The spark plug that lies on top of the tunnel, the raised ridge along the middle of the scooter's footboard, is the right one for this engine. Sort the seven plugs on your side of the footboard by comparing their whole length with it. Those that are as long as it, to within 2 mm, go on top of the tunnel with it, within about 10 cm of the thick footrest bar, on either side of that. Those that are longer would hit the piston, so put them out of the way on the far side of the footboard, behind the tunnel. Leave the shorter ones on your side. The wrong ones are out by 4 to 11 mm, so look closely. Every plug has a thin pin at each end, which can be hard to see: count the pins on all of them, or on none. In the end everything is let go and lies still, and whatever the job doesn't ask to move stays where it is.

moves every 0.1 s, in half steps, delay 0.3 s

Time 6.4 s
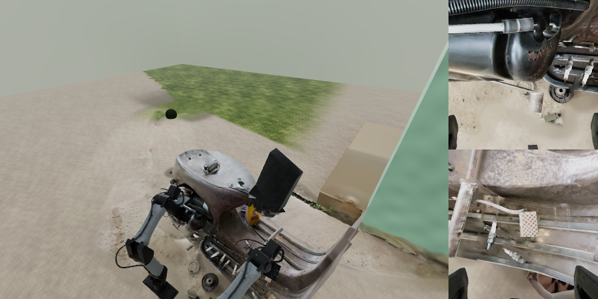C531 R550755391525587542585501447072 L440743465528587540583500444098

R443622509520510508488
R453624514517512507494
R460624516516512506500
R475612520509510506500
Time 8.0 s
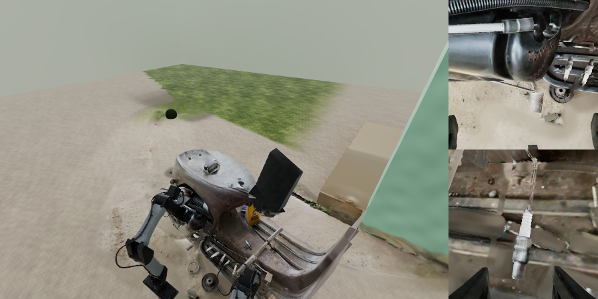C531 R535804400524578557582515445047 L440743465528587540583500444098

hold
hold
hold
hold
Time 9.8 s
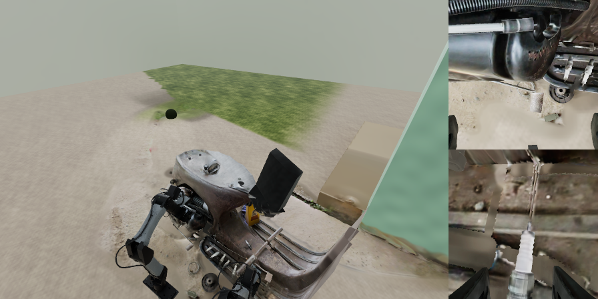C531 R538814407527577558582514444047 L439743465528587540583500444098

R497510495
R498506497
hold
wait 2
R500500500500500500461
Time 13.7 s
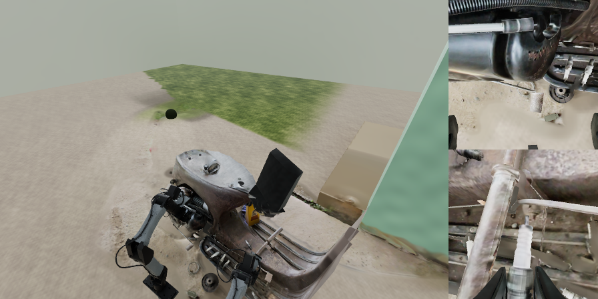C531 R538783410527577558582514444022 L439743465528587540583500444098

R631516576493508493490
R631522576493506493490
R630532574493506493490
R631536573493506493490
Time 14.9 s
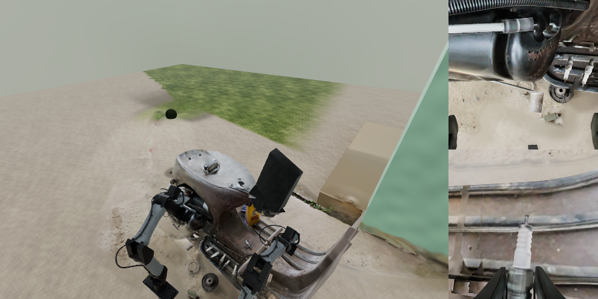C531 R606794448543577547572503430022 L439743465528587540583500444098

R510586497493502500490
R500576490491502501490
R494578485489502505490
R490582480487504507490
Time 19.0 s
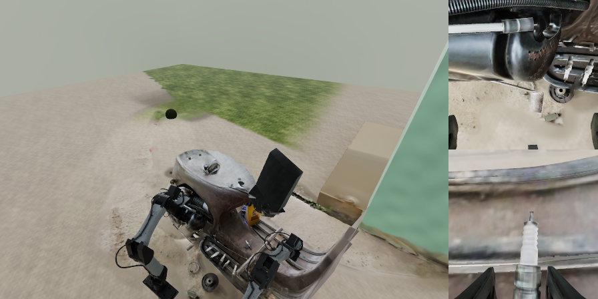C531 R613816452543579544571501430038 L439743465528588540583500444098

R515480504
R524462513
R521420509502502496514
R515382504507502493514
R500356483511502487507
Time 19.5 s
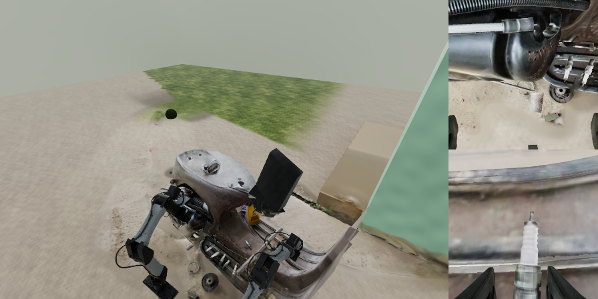C531 R613816452541581542571501430038 L439743465528588540583500444098

R490332465517502483500
R465314437522502479500
R450300427526500474500
R431310424527500473500
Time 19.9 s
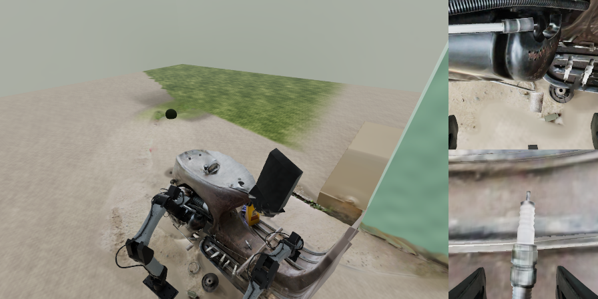C531 R608815445536586535570500429052 L439743465528588540583500444098

R419330425527500473500
R407352429524500475500
R400360436524498475500
R391364450527500476500
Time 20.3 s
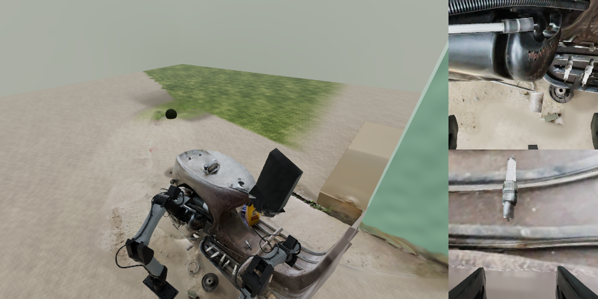C531 R596798429541582539569500428052 L439743465528588540583500444098

R379370461527498476500
R372382469528500477500
R369394468528502477500
R364412472528506480500
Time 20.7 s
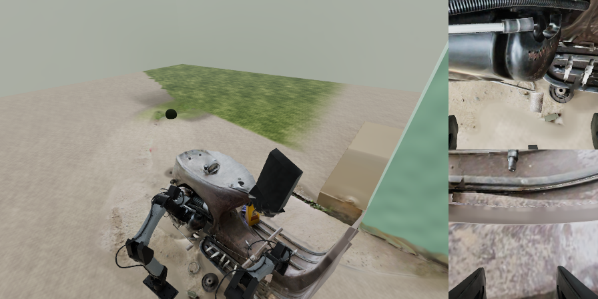C531 R576788415545579542570498428052 L439743465528588540583500444098

R364424475526508481500
R366438478527510483500
R370450480530514483500
R373466485532516487500
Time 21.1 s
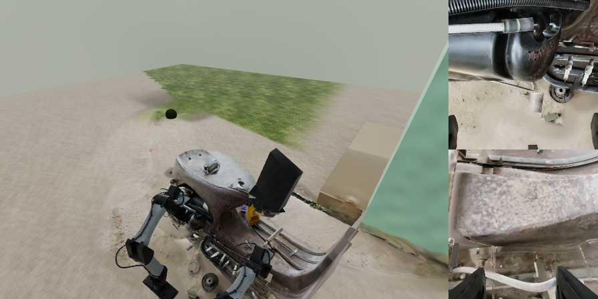C531 R551781409548574546572496431052 L439743465528588540583500444098

R376476488535520487500
R384496497537522490500
R390510505540524494500
R416532516538524498500
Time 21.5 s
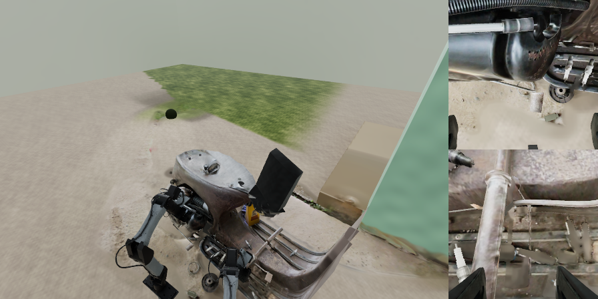C531 R524784406551571549575491435052 L439743465528588540583500444098

R433544531538522502500
R471546543538518505500
R498544548531512505500
R515526541522508504500
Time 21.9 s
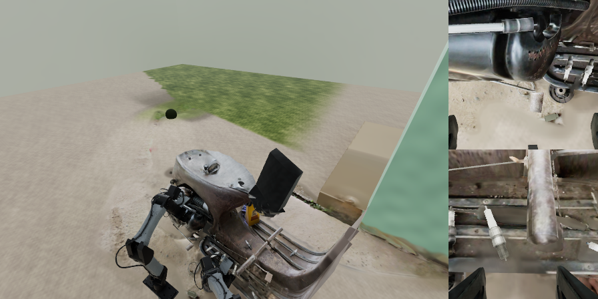C531 R508797406558565549571488431052 L439743465528588540583500444098

R520512535516504501500
R510488527513500501500
R499476523513498501500
R493468525514496502500
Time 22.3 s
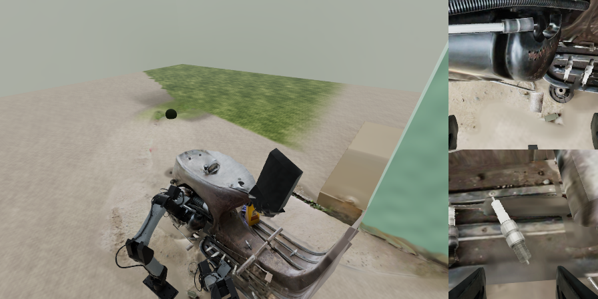C531 R509808411561561551567496426052 L439743465528588540583500444098

R492466523515498504500
R494466522514498502500
R492466523515498504500
R494466522515498504500
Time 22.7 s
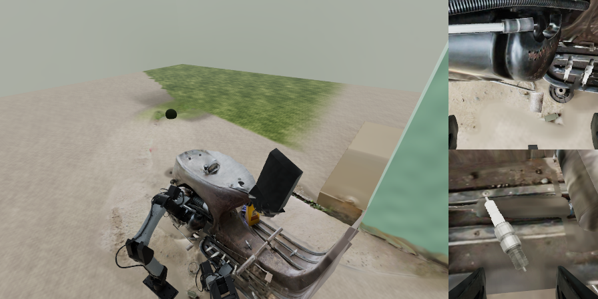C531 R510809411561561550567494426052 L439743465528588540583500444098

R496470518512498503500
R497480512508500501500
R497488510
R496492508
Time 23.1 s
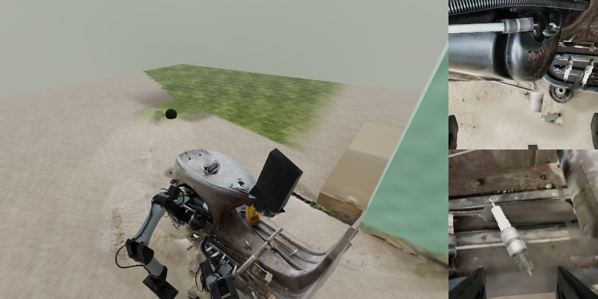C531 R509807413560560554568498426052 L439743465528588540583500444098

R496492508
R496492508
R496494505
R497498502
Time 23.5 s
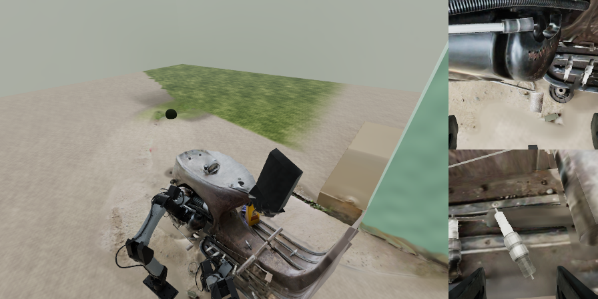C531 R510806413560559554568499426052 L439743465528588540583500444098

hold
hold
R507512507
R514526512
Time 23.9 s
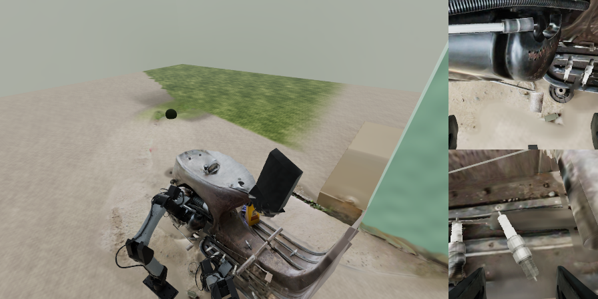C531 R509805414560559555568499426052 L439743465528588540583500444098

R523546515
R531568509488498497500
R530572498482496496500
R524574485477494495500
R514562482479492495500
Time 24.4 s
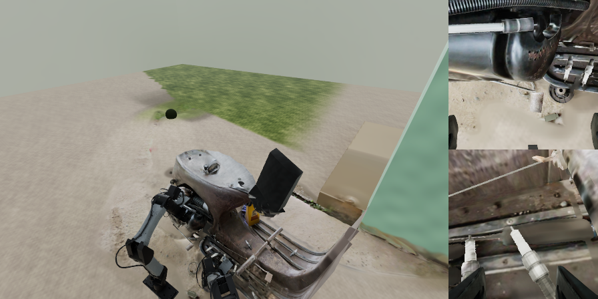C531 R511806421560554558565509425052 L439743465528588540583500444098

R510554480482492498500
R508546477482494498500
R504540475483494500500
R503536476486494500500
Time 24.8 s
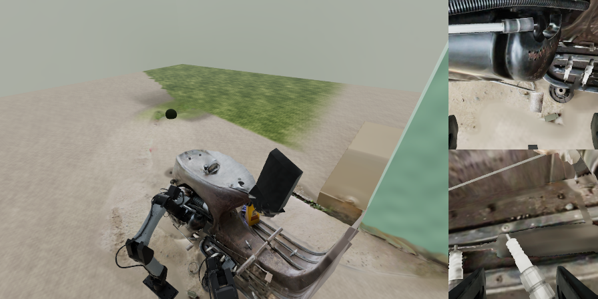C531 R514811422561554557566506425052 L439743465528588540583500444098

R503534476486494500500
R504534475486496500500
R504534475486496500500
R503528480488496501500
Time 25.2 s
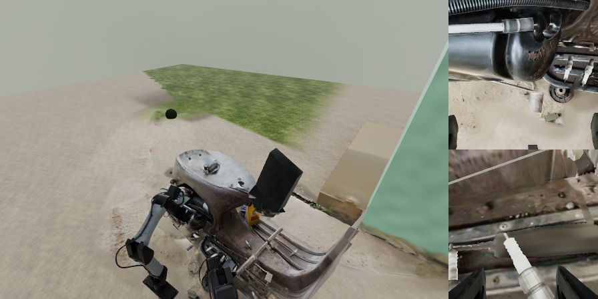C531 R514812423561555557566504425052 L439743465528588540583500444098

R501518487493498500500
R499510496
hold
hold
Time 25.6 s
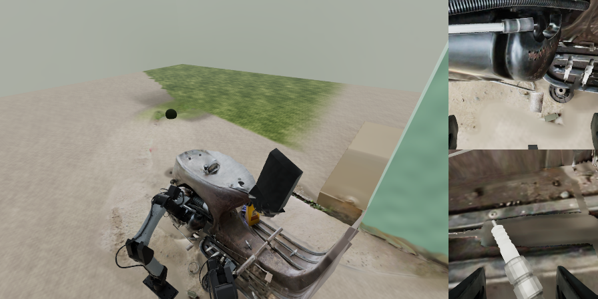C531 R515816419560558555567500426052 L439743465528588540583500444098

hold
hold
R500498500500500500484
R500498500500500500484
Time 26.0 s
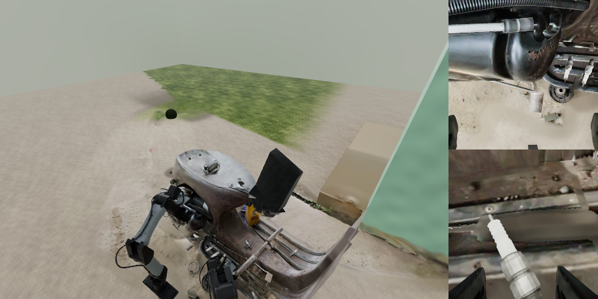C531 R515816419560558554567500426052 L439743465528588540583500444098

R500498500500500500492
hold
hold
hold
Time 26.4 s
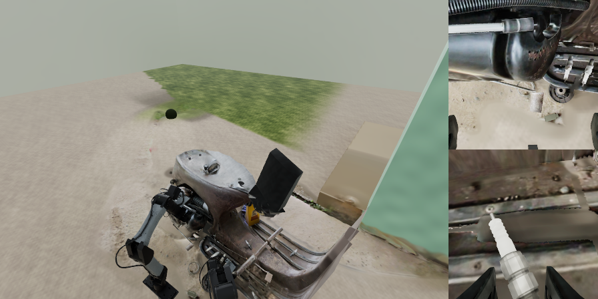C531 R515816419560558554567500426037 L439743465528588540583500444098

R500498500500500500483
R500498500500500500483
R500498500500500500491
hold
hold
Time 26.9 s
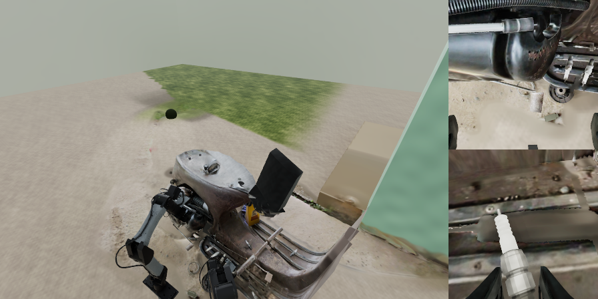C531 R515816419560558554567500426021 L439743465528588540583500444098

hold
R500498500500500500486
R500498500500500500486
R500498500500500500487
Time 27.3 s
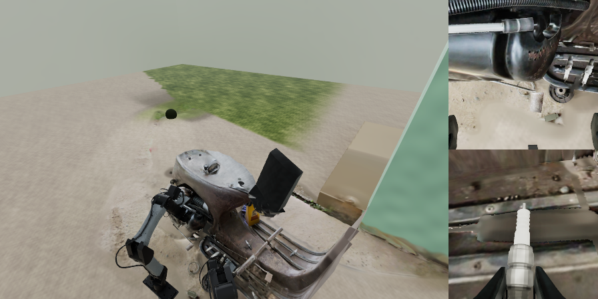C531 R515816419560558554567500426021 L439743465528588540583500444098

R498498501501500502488
R498498501503500500488
R495486511
R492474520
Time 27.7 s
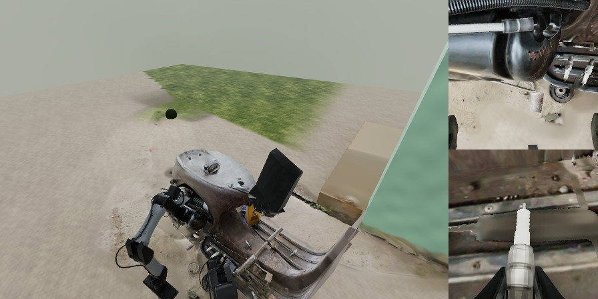C531 R515816419560559554567499426021 L439743465528588540583500444098

R484450522
R474426526507500503490
R471420528515500504490
R473428527519502506490
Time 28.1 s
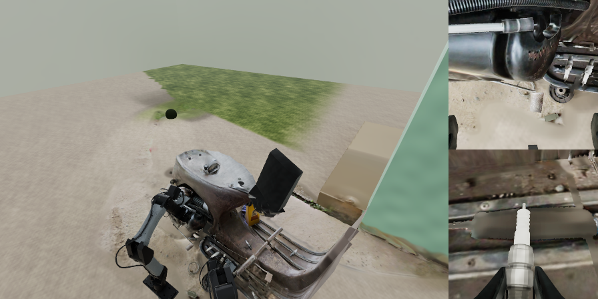C531 R516816418561561551567494426021 L439743465528588540583500444098

R482454520515504504490
R488468518514504502490
R491472521514504502490
R492472520513504501490
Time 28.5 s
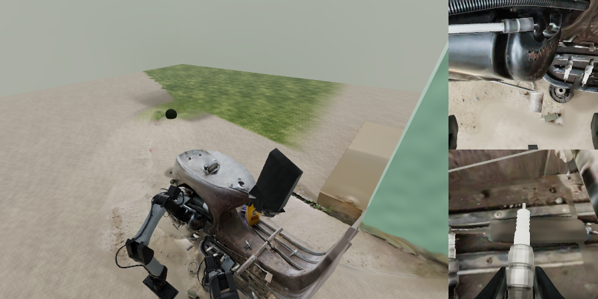C531 R513808418560561551568495427021 L439743465528588540583500444098

R492472520513502501490
R494472522514502500490
R494478516512502499490
R498484511507502500490
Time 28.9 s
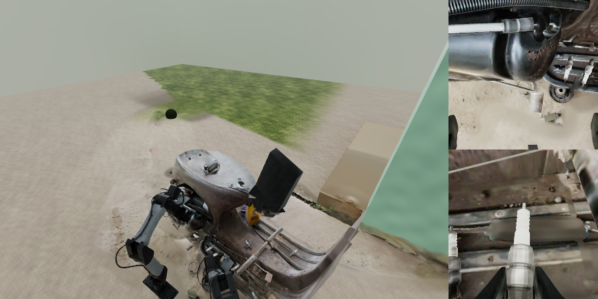C531 R512807419560561552568496427021 L439743465528588540583500444098

R500492507
R500496503
hold
hold
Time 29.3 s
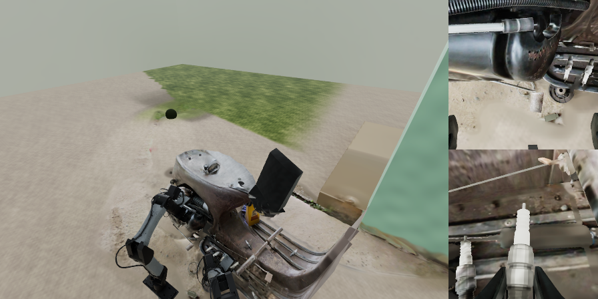C531 R511805421560559554567499426021 L439743465528588540583500444098

hold
R498482504
R497466510
R515438531
R536422550500500503490
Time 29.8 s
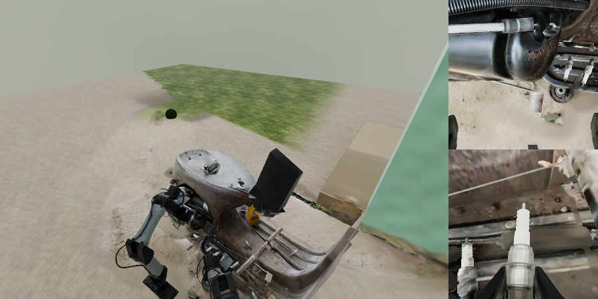C531 R511804421560559554567499426021 L439743465528588540583500444098

R578424560494498505490
R604438563488492504490
R621464556484488504490
R623482555479482505490
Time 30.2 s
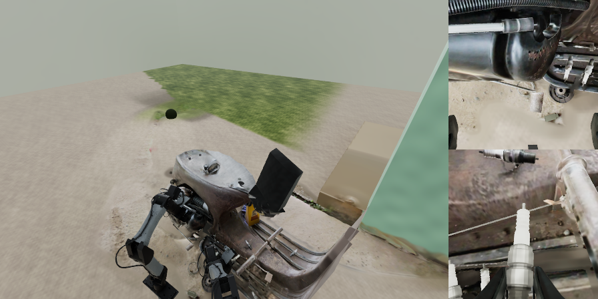C531 R517791429562557554564504423021 L439743465528588540583500444098

R625504553479478508490
R625520553479476508490
R625534551480476510490
R623536552481476511490
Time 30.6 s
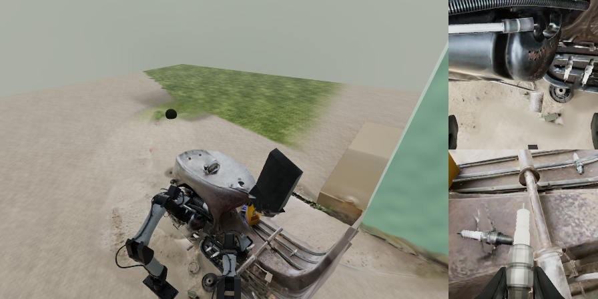C531 R541781437563559551561503421021 L439743465528588540583500444098

R625544551484476512490
R625548548485476513490
R624562546485478513490
R624570546485478513490
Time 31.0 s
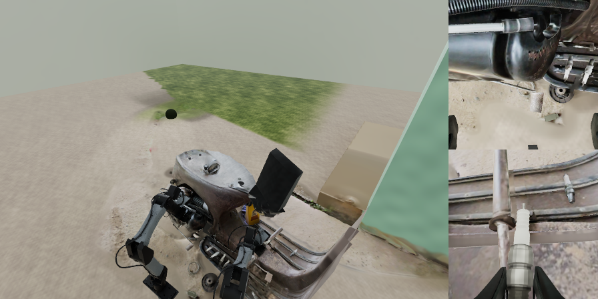C531 R566782444560563548562501422021 L439743465528588540583500444098

R620582547488478514490
R617590546489480513490
R603604547489482513490
R587616546491482511490
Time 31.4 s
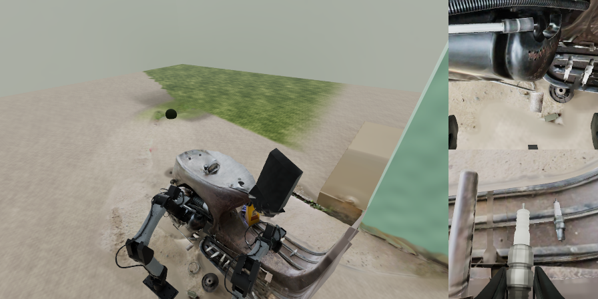C531 R590788450557568546564499423021 L439743465528588540583500444098

R552616534494484512490
R524614520495484511490
R504592509497486510490
R497572507497488507490
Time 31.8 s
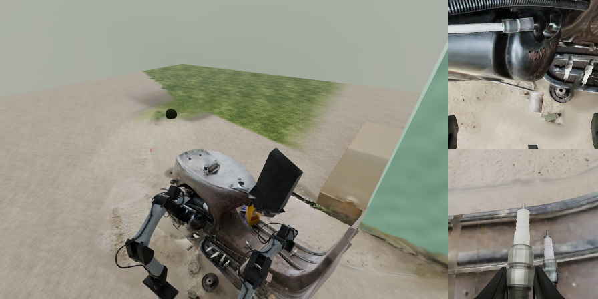C531 R608801457554571545565498424021 L439743465528588540583500444098

R496562501497490507490
R493564497496490508490
R490566493493490510490
R489568491491490511490
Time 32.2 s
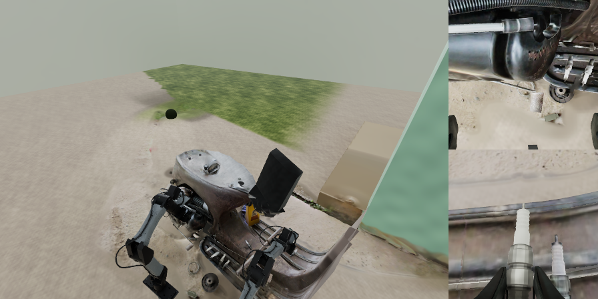C531 R610807459554570547567498426021 L439743465528588540583500444098

R489564491492492513490
R489562491494492512490
R489558491494492512490
R489558491494492512490
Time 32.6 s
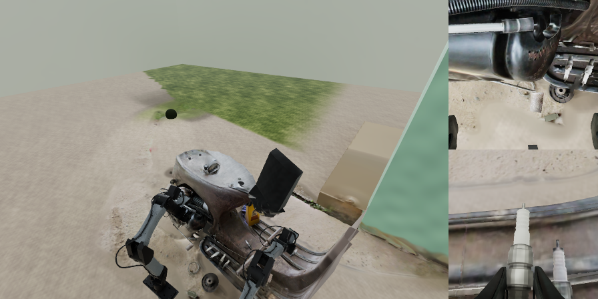C531 R610808460554570547567498426021 L439744465528588540583500444098

R490552490494492509490
R493538490495494506490
R494520495
R496508498
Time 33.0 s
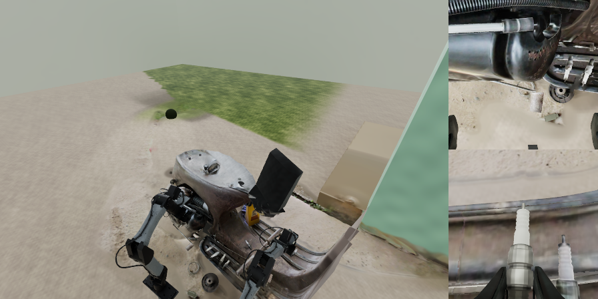C531 R609813459551572547569499427021 L439744465528588540583500444098

R496504498
R496504498
R496504498
R496504498
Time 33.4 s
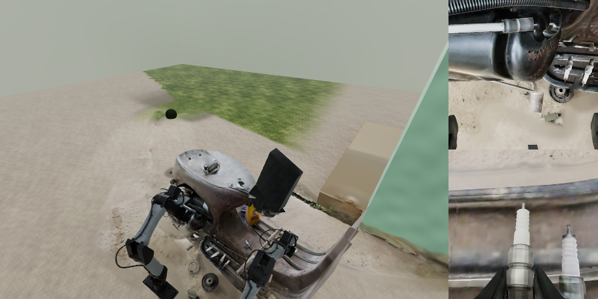C531 R609815459549573547570499429021 L439744465528588540583500444098

R496504498
R498504497
R498504497
R498504497
R498502497
R498502497
R498502497498500501514
R498502497498500501508
R500498500
R502490506
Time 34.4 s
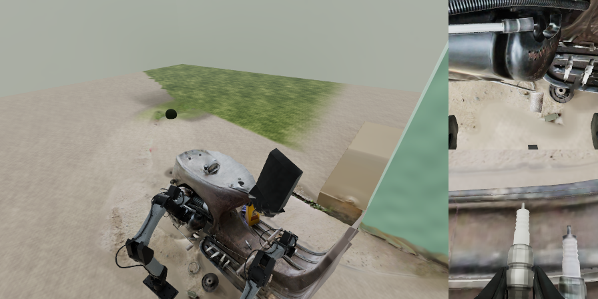C531 R609816458549573547570499429023 L439744465528588540583500444098

R503490505
R503490505
R503490505
R512472513
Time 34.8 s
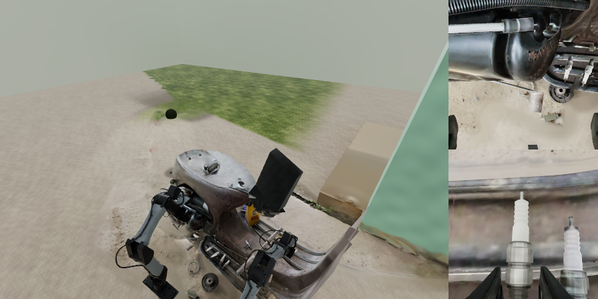C531 R608816458548574547570499429028 L439744465528588540583500444098

R520454520
R518420522505502497518
R512396516508502494518
R480390497508502494509
R458372486511504492500
R419358472513506491500
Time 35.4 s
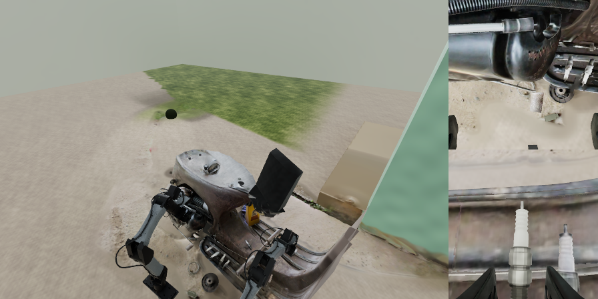C531 R608811458545578544570499429045 L439744465528588540583500444098

R385366467511508492500
R367394465510510493500
R366418464509514496500
R366436461508516497500
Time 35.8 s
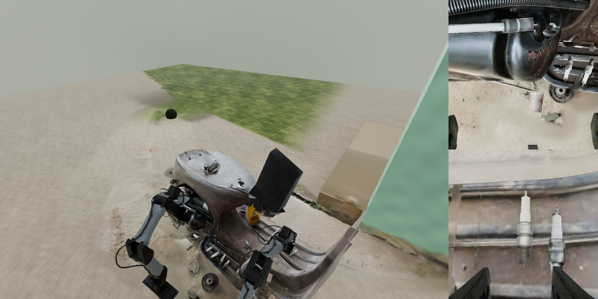C531 R596797452546577544570499429046 L439744465528588540583500444098

R368444460508520497500
R365448459508520497500
R366452461508522497500
R366460464508524497500
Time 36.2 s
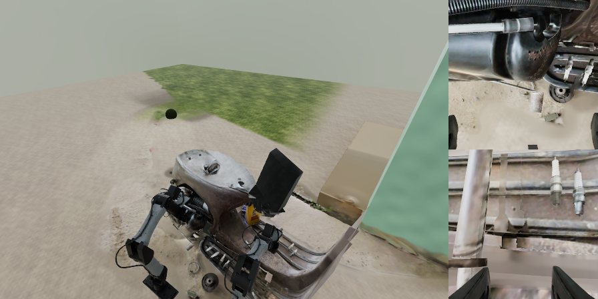C531 R571789446546578543570499428046 L439744465528588540583500444098

R366464468509526496500
R366470475510526497500
R369474478512528496500
R371480484515528497500
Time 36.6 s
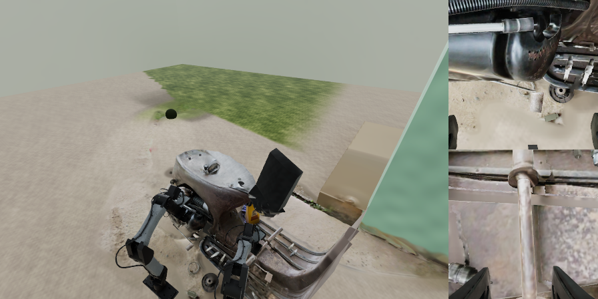C531 R544786440546580539568497427046 L439744465528588540583500444098

R368480491518528497500
R369484506519528499500
R366490522522528499500
R366504537522528499500
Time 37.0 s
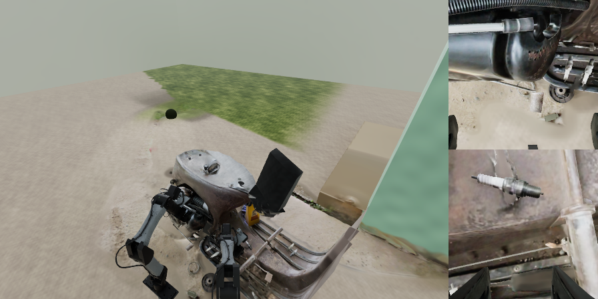C531 R518787435547582533565493424046 L439744465528588540583500444098

R365516542522526499500
R384526554523524501500
R402534558523522501500
R447538553520518500500
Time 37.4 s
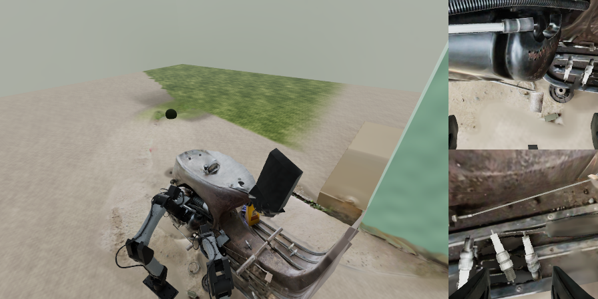C531 R494791437550581530560492421046 L439744465528588540583500444098

R480540544517514500500
R506532535516510498500
R513526532513508498500
R517518520508506494500
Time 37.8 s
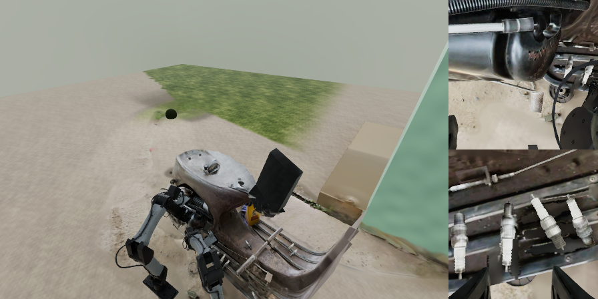C531 R481801442551581529555495417046 L439744465528588540583500444098

R521516509504506492500
R516510506504504492500
R515504507505504494500
R515502507505504494500
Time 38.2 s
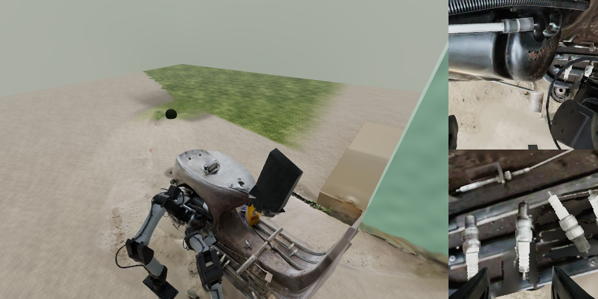C531 R481803445550581531554499416046 L439744465528588540583500444098

R515502507505504494500
R513502505504504495500
R510502503
R504502502
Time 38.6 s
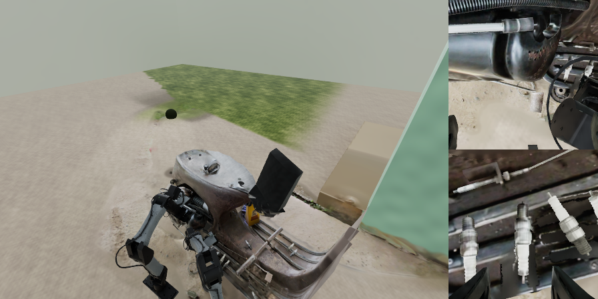C531 R482804446551580532554500416046 L439744465528588540583500444098

hold
hold
hold
hold
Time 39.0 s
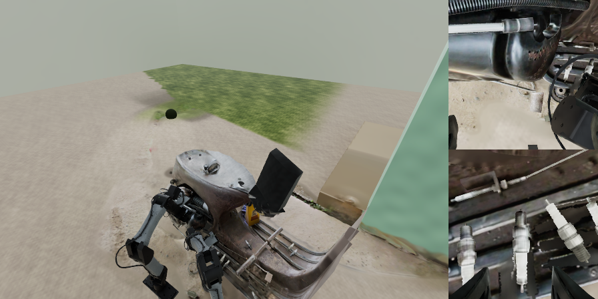C531 R483804446553579532553500415046 L439744465528588540583500444098

R505514504
R510528507
R520546508
R526558509493496497500
